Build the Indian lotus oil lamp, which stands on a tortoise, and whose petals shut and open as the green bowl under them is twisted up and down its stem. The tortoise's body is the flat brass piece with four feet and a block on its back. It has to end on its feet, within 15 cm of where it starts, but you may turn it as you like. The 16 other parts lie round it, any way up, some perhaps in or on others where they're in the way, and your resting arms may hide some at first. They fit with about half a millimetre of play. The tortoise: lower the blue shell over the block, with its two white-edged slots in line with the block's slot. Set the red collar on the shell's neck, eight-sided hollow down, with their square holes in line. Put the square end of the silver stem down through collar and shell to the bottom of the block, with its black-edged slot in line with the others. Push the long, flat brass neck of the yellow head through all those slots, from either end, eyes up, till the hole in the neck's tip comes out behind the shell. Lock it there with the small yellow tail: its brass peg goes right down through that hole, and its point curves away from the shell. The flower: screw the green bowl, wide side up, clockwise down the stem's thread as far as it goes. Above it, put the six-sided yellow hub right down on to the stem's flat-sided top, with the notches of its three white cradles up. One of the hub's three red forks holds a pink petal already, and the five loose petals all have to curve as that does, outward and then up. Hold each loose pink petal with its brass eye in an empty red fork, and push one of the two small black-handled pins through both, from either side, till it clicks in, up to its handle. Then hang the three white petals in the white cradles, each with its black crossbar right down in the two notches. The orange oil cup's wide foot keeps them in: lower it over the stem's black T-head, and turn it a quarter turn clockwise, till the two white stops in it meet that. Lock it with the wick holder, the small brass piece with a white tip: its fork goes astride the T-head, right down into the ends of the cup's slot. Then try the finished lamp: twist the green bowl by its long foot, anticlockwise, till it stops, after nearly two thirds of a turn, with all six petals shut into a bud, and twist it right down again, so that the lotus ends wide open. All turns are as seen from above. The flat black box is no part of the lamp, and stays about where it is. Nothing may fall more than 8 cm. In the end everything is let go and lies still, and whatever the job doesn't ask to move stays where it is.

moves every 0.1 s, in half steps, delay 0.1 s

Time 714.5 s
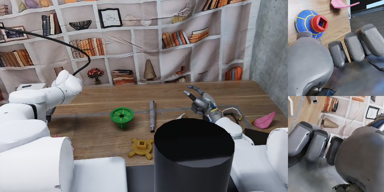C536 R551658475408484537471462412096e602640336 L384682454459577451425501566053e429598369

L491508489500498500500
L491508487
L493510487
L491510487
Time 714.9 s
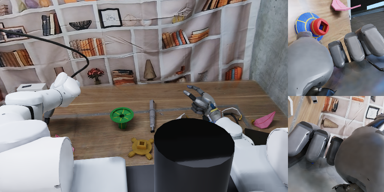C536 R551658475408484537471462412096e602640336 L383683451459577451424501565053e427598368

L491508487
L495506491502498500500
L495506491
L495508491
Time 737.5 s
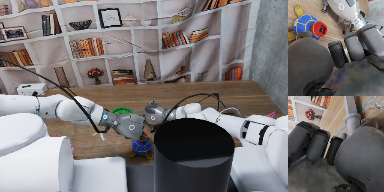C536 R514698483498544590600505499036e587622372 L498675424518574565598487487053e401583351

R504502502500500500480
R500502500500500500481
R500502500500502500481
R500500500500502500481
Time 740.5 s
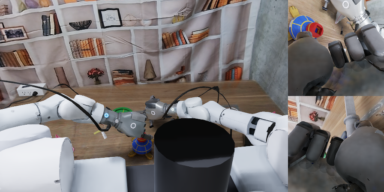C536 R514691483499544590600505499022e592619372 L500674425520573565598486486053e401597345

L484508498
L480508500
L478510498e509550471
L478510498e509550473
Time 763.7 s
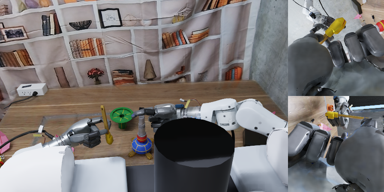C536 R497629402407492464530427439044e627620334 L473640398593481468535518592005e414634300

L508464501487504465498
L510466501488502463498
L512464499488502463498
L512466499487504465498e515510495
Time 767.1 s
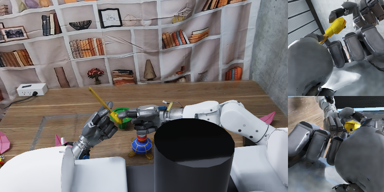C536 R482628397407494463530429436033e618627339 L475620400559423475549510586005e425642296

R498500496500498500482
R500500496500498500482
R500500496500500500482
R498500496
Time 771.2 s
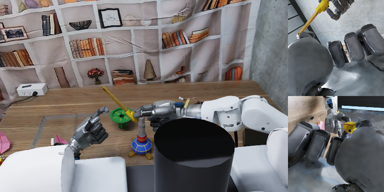C536 R497623394407505464524434429022e631615332 L468634406573436475544516588043e423640305

R543488490511502493490 L503512506503498514500
R545496494513504491490 L505512507503498514500
R561500494518504486490 L511520509504496522500
R571500495520504484490e510496419 L509520513505496527500
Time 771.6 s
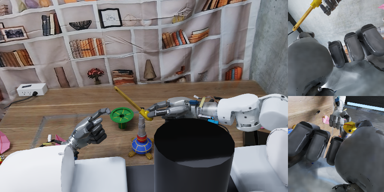C536 R508621393407516467518441422022e637605322 L469638408582447476539520590043e420639306

R572502499522504484490e501512414 L507522513505496527500e475480510
R574506501520506484490 L509522513503496526500
R564508500518506486490 L511524509504498524500
R562514500520506486490 L513524507505498527500
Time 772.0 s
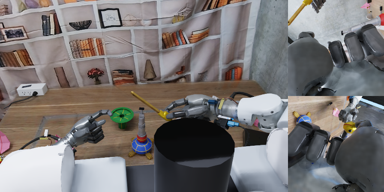C536 R523622393409532473509452413022e638605306 L470643411591464479531525592043e415635308

R564522502522504484490 L511526511505496529500
R552522501516504485490 L507520509504498522500
R550528505516506485490 L509522511504498524500
R555536510522506484490 L513530513505496529500
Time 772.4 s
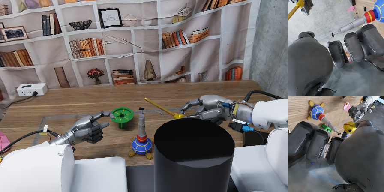C536 R535626394413545482501466406022e637605293 L472648414596483480524527593043e412632308

R546534507515504487490 L509520509504498522500
R541542508513504487490 L511522509504498522500
R543550514520504484490 L513532511503496528500
R535548510515506487490 L511524509504498522500
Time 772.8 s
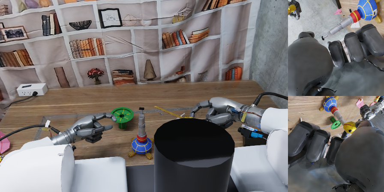C536 R544632397419557492496481402022e636603285 L473654417599502484515528595043e409629308

R529552511513506489490 L509524507504498522500
R531558515518504486490 L511532511503496526500
R529558515515504487490 L511526509504498524500
R522560516513504487490 L513526507502498522500
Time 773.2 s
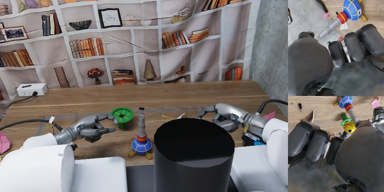C536 R551642401425566504491496400022e635603282 L474660419597520487507528596043e406626308

R522566520518504486490 L511530509504496524500
R522566522517504488490 L511528507504498524500
R516568522515504489490 L513530507502498524500
R512570525515504487490 L513530509504496524500
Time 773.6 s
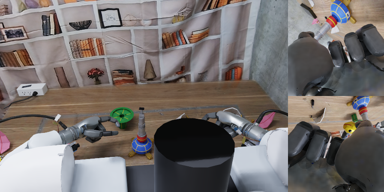C536 R556653406433572516489511401022e635605284 L476667422592537490500526596043e404624308

R510574525515504487490 L513528509504498522500
R507548513507504493490 L510518503503500514500
R503550512507502493490e489528513 L510520505503498514500
R502558524513502489490e486538521 L509528509502496522500
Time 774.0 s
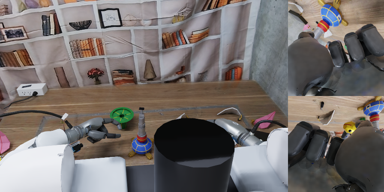C536 R558664411439576525488522403022e634609289 L477672424586550493494524597043e403623308

R505572529513504489490 L513532507504498524500
R503550514509504495490 L512516505503500514500
R496550516507504495490 L514518505503498514500
R494560523511502491490 L513528509504498521500
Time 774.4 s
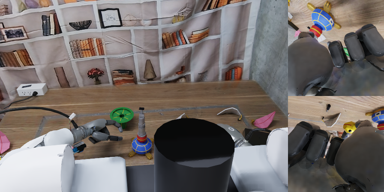C536 R559675416445577533488531406022e632616293 L478677426579562496488521597043e403623309

R493572527511502491490 L519532510504498522500
R494550516506502497490 L516518506501498514500
R488548515506502497490 L518522506503498514500
R484554522509502493490 L513536511504498522500
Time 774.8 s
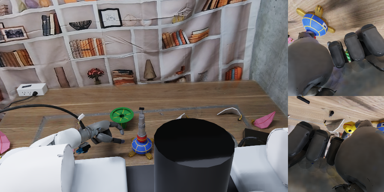C536 R558685420450577539489539409022e627623298 L479683428569572500483517597043e404624311

R484556520507502495490 L517536508502498520500
R480544516 L521528506503498514500
R475534514502502498490 L522528504501500510500
R479518508 L518518500
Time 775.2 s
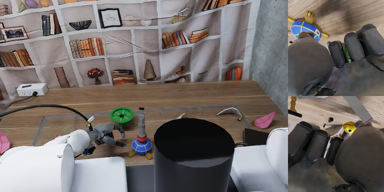C536 R555695425453577543489544411022e622630302 L481690430559581502479512597043e407627313

R478506504 L514516499
R478500504 L512516501
R474500501 L514518499
R480498500 L510510499
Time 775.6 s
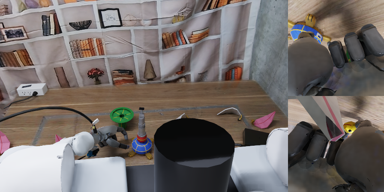C536 R551697426454577544489544411022e619633303 L483694430558582502479512597043e409629314

R490496499 L510510499
R494496499 L512510501
R496498500 L514512499
L512512499
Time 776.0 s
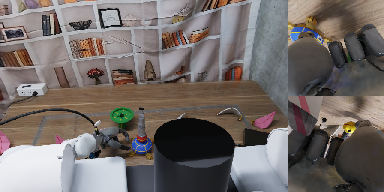C536 R550696426454577544489544411022e618634303 L485696430558582502479512597043e410630315

R496498498 L510512499
L508506499
L506502499
hold
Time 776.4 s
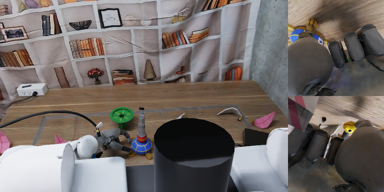C536 R550696426454577544489544411022e618634303 L486698430558582502479512597043e411631315

hold
hold
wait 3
R496502498504502498490
R493504493508504499490
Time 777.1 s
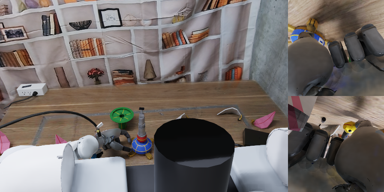C536 R549696426454577545489545411022e618634303 L486698430558582502479512597043e411631315

R491506493
R492506499
R494502503
R492500503
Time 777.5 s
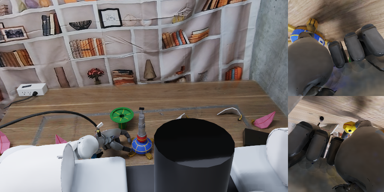C536 R547696425455576547488547413022e616635302 L486698430558582502479512597043e411631315

R494498503
R498498504
R500498504
hold
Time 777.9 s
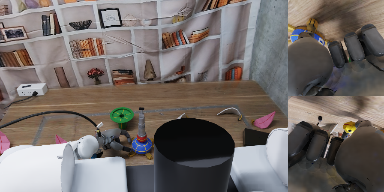C536 R546696425455576547488547413022e616636302 L486698430558582502479512597043e411631315

hold
R508498503
R514498503
R518498504
R514500503
R508502501
R498502500
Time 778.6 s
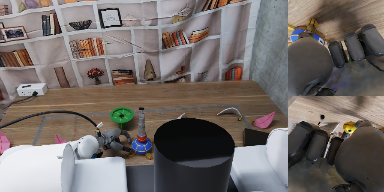C536 R548695426454575547488547413022e616635303 L486698430558582502479512597043e411631315

R492502499
R488504497
R490500499
hold
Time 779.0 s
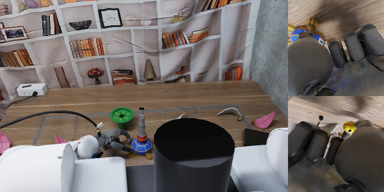C536 R547696425455576547488547413021e616636302 L487698430558582502479512597043e411631315

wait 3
R498498502
R496498502
R492498499
R490500499
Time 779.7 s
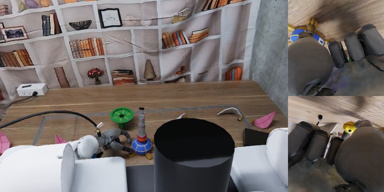C536 R546696426455576547488547413021e615636303 L487698430558582502479512597043e411631315

R488500501
R486500501
R488500501
R486500501
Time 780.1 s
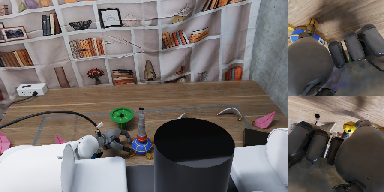C536 R544696426455576547488547413021e614637303 L487698430558582502479512597043e411631315

R486500503
R488500501
R488500501
R486500501
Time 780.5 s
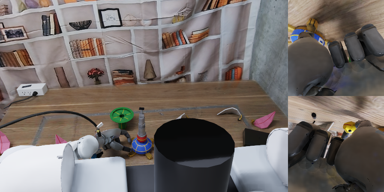C536 R542696426455576547488547413021e613638303 L487698430558582502479512597043e411631315

R486500501
R492500499
hold
hold
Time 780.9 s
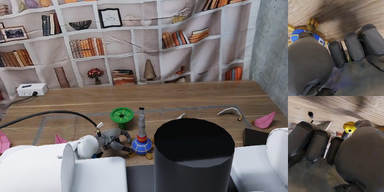C536 R540696426455576547488547413021e612638303 L487698430558582502479512597043e411631315

hold
R494500501
R488500501
R486500501
R486500501
